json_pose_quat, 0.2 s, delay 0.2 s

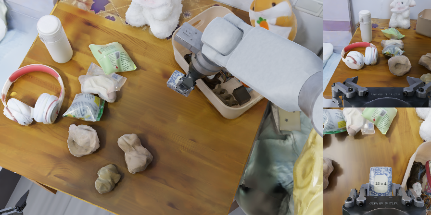R 592 -50 153, 11 24 -96, 87 -49 -3, 47. L 302 347 188, 79 -20 -58, -24 -97 0, 102. Camera 148 -17 1156, 35 2 -94, 5 -100 0
{"right": {"position": [0.592, -0.050, 0.153], "rotation": [0.078, -0.857, -0.498, -0.107], "gripper": 0.047}, "left": {"position": [0.302, 0.347, 0.188], "rotation": [0.056, 0.881, -0.107, 0.457], "gripper": 0.102}}

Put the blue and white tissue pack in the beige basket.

{"right": {"position": [0.600, -0.099, 0.162], "rotation": [0.069, -0.859, -0.498, -0.092], "gripper": 0.004}}
